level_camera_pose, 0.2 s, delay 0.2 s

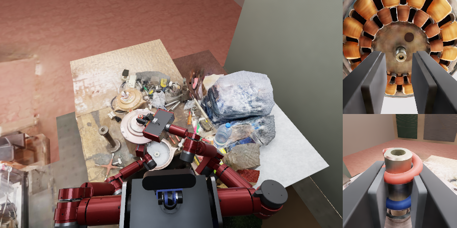R -148 774 458, -88 20 43, 45 10 89, 15. L -161 911 446, 7 -99 7, 13 8 99, 21. Camera 1315, 0 85 53, 100 0 0
R463694364412520543545510589015 L460728362507401507513508599021

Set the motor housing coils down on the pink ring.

R463694364412520543545510589000 L456728363503401511514511598021
